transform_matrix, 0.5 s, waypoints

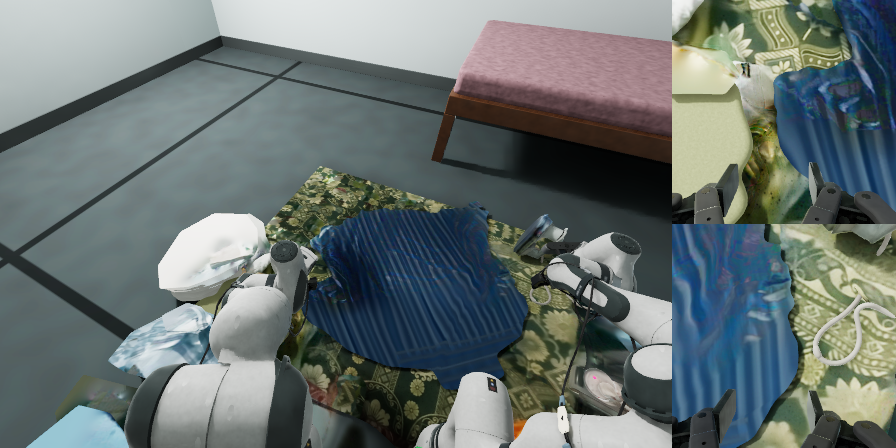R 429 -690 183, 21 -2 -98, -9 -100 0, 63. L 471 175 184, 21 0 -98, 4 -100 1, 63. Camera -53 72 1128, 66 -4 -75, -7 -100 -1
right matrix: 0.973 -0.092 0.212 0.429 -0.090 -0.996 -0.019 -0.690 0.213 -0.001 -0.977 0.183; gripper: 0.063
left matrix: 0.976 0.042 0.215 0.471 0.042 -0.999 0.004 0.175 0.215 0.006 -0.977 0.184; gripper: 0.063

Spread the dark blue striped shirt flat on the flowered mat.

done
